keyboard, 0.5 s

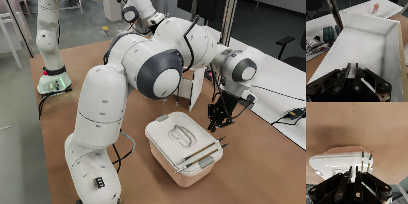R 248 656 652, -36 91 -23, 53 -1 -85, 16. L 92 544 1210, 51 86 -7, -12 -1 -99, 23. Camera 878, 0 62 79, 100 1 0

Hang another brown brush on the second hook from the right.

R> d8 f13 s17 k2 j4
